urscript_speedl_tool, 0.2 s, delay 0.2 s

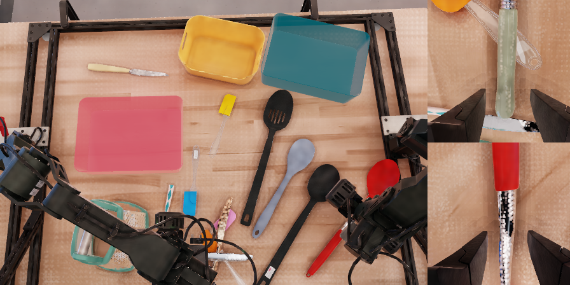R 331 915 81, 0 100 1, -73 0 69, 31. L -99 913 -2, -2 100 1, -1 1 -100, 35. Camera 936, 0 96 28, 100 0 0

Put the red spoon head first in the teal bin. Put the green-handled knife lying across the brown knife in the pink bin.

speedl(in_tool([0.000, 0.001, 0.006, 0.00, 0.00, 0.00]), a=5) # right
rq_move(158) # right
speedl(in_tool([0.002, 0.003, 0.005, 0.00, 0.00, 0.00]), a=5) # left
rq_move(147) # left
